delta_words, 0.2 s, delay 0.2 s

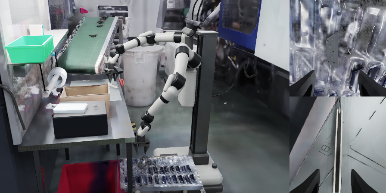R -239 577 1929, 0 100 0, -75 0 -66, 37. L -24 932 1507, -1 100 1, 97 0 24, 50. Camera 628, 0 34 94, 100 0 0

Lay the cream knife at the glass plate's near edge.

R right 1 down 18 near 6 cw 1 open 1 L right 0 open 1
